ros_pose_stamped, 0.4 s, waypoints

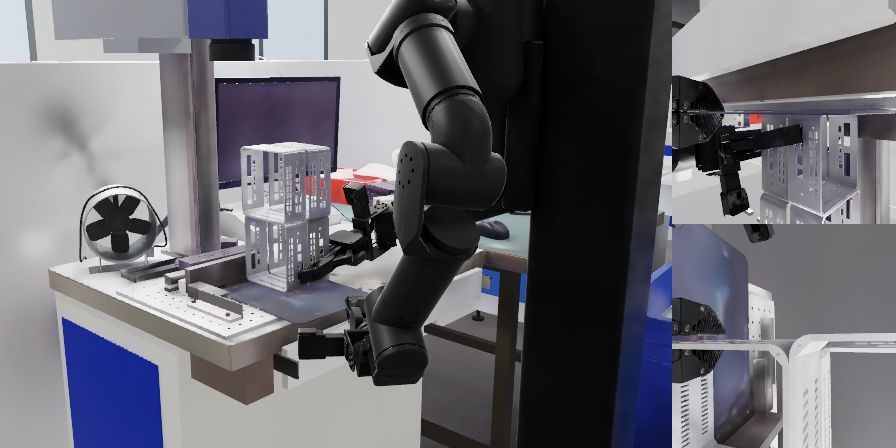R 295 179 34, 5 97 -24, 100 -5 0, 9. L 164 171 0, 79 -61 1, -1 0 100, 2. Camera -657 1115 456, 66 -72 -23, -74 -67 0
right_pose: {position: {x: 0.2954, y: 0.1792, z: 0.0338}, orientation: {x: -0.570, y: -0.542, z: -0.447, w: 0.426}}
right_gripper: {position: 0.0092}
left_pose: {position: {x: 0.1638, y: 0.1710, z: 0.0005}, orientation: {x: 0.634, y: 0.308, z: 0.314, w: 0.636}}
left_gripper: {position: 0.0021}

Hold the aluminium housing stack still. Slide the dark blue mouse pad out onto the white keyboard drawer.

right_pose: {position: {x: 0.2956, y: 0.1793, z: 0.0336}, orientation: {x: -0.567, y: -0.547, z: -0.446, w: 0.425}}
right_gripper: {position: 0.0072}
left_pose: {position: {x: 0.1421, y: 0.1671, z: -0.0005}, orientation: {x: 0.635, y: 0.308, z: 0.309, w: 0.638}}
left_gripper: {position: 0.0000}
